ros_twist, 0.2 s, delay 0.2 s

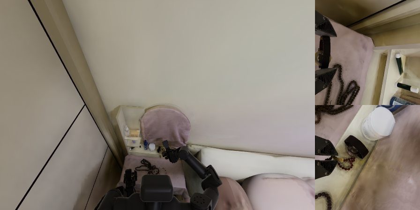R 473 -69 133, 43 25 -87, 51 -86 1, 10. L 282 221 96, 70 20 -69, 27 -96 0, 62. Camera -56 3 1339, 69 3 -72, 8 -100 4

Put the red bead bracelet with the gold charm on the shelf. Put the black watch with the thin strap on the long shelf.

right_twist: {linear: {x: 0.013, y: 0.000, z: -0.026}, angular: {x: 0.00, y: 0.00, z: 0.00}}
right_gripper: {position: 0.000}
left_twist: {linear: {x: 0.000, y: 0.000, z: 0.000}, angular: {x: 0.00, y: 0.00, z: 0.00}}
left_gripper: {position: 0.053}
